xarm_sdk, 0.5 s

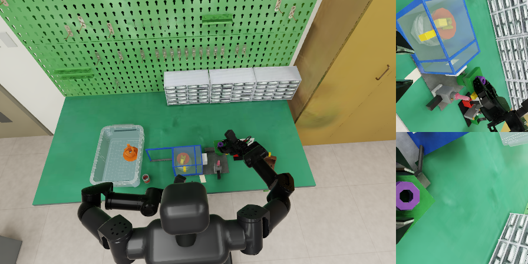R 591 -233 118, 53 55 -65, 72 -69 0, 55. L 323 -5 216, 71 -41 -58, -50 -87 0, 33. Camera -109 -39 1425, 53 -3 -85, -8 -100 -1
right.set_servo_cartesian([590.7, -232.5, 117.7, -180.0, -49.8, 46.4])
right.set_gripper_position(442)
left.set_servo_cartesian([323.1, -5.4, 216.0, -179.7, -54.8, -30.4])
left.set_gripper_position(266)

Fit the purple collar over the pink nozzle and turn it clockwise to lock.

right.set_servo_cartesian([592.5, -230.6, 117.7, -180.1, -50.4, 46.9])
right.set_gripper_position(155)
left.set_gripper_position(276)
